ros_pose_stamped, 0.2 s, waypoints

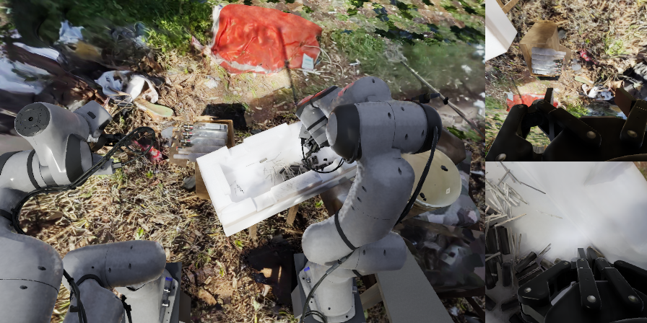R 522 -328 28, 27 27 -92, 91 -38 16, 10. L 350 353 350, 45 -2 -89, 4 100 0, 89. Camera -197 -28 1084, 53 -1 -85, -7 -100 -2
right_pose: {position: {x: 0.5217, y: -0.3280, z: 0.0279}, orientation: {x: -0.809, y: -0.555, z: -0.191, w: 0.033}}
right_gripper: {position: 0.0096}
left_pose: {position: {x: 0.3497, y: 0.3525, z: 0.3500}, orientation: {x: 0.019, y: 0.972, z: -0.003, w: 0.234}}
left_gripper: {position: 0.0888}

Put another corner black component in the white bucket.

right_pose: {position: {x: 0.4964, y: -0.3484, z: 0.1258}, orientation: {x: -0.809, y: -0.554, z: -0.194, w: 0.040}}
right_gripper: {position: 0.0001}
